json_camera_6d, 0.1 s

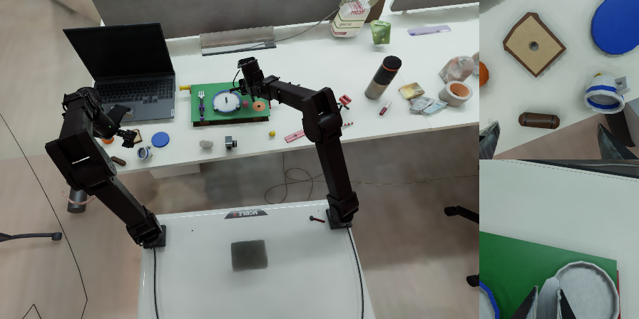R 35 -307 1071, -16 -34 93, 97 -25 7, 17. L -425 -64 937, 4 36 93, 94 29 -15, 87. Camera 886, -2 -46 -89
{"right": {"position": [0.035, -0.307, 1.071], "rotation": [-0.203, -0.908, -0.367, 0.966, -0.246, 0.074], "gripper": 0.017}, "left": {"position": [-0.425, -0.064, 0.937], "rotation": [0.326, -0.885, 0.332, 0.945, 0.291, -0.152], "gripper": 0.087}}

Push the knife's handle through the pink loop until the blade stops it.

{"right": {"position": [0.024, -0.324, 1.070], "rotation": [-0.140, -0.906, -0.399, 0.978, -0.190, 0.088], "gripper": 0.000}, "left": {"position": [-0.429, -0.052, 0.937], "rotation": [0.348, -0.873, 0.342, 0.936, 0.300, -0.186], "gripper": 0.088}}
